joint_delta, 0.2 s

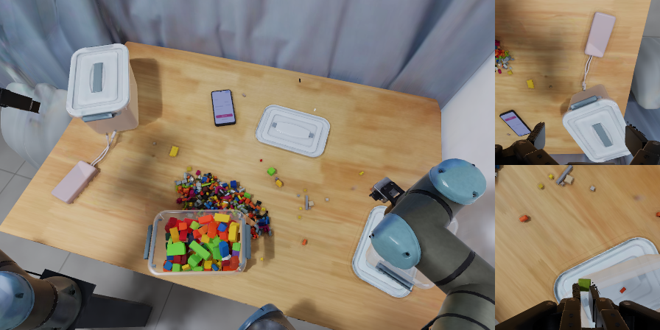R joints 56 -103 124 -111 -90 98, 378 -444 166, 0 0 -100, 76 -65 0, 12. L joints 73 -125 113 -102 -82 -15, 375 413 399, 44 1 -90, -1 100 1, 88. Camera 100 -175 897, 46 13 -88, 27 -96 0

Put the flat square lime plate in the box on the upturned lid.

R436558459482498436488
